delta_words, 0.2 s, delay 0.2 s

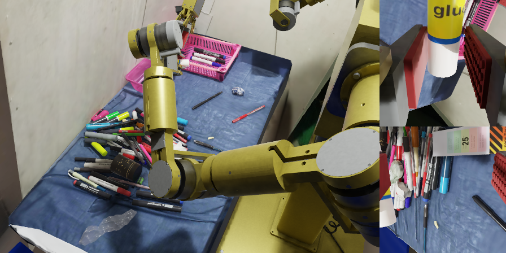R -39 664 984, -37 72 -59, 23 68 69, 66. L -30 659 873, 24 67 70, -6 -71 70, 24. Camera 865, 0 74 67, 100 0 0

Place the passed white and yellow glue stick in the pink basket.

R left 14 up 31 near 44 tipnear 11 ccw 2 tipleft 5 open 2 L right 15 up 32 away 29 tipaway 6 cw 14 tipleft 2 close 10
